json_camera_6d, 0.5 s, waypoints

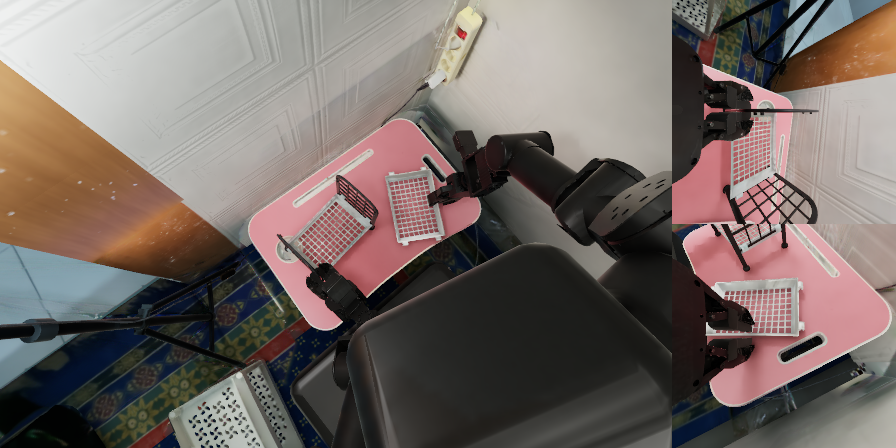R 294 -66 1172, -27 26 93, 95 -9 30, 12. L -50 129 1042, -54 -37 75, 69 -71 16, 5. Camera 1153, -1 -23 -97
{"right": {"position": [0.294, -0.066, 1.172], "rotation": [-0.157, -0.963, 0.220, 0.950, -0.086, 0.300], "gripper": 0.012}, "left": {"position": [-0.050, 0.129, 1.042], "rotation": [-0.475, -0.606, -0.638, 0.692, -0.705, 0.155], "gripper": 0.005}}

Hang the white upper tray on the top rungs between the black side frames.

{"right": {"position": [0.298, -0.070, 1.154], "rotation": [-0.160, -0.963, 0.218, 0.949, -0.089, 0.302], "gripper": 0.000}, "left": {"position": [-0.050, 0.129, 1.043], "rotation": [-0.468, -0.606, -0.643, 0.693, -0.703, 0.158], "gripper": 0.000}}
